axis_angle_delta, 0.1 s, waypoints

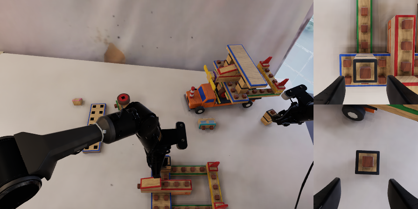R 502 -437 87, 41 27 -87, 53 -85 -1, 52. L 264 -18 122, 3 -24 -97, -99 -14 0, 49. Camera 2 -36 733, 60 8 -79, 13 -99 0

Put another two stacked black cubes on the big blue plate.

right position: 0.4 0.1 0.1; rotation: 0.12 -0.42 -0.90 1.0; gripper: 5.3
left position: 0.0 0.0 0.0; rotation: -0.90 -0.21 0.38 0.5; gripper: 4.9
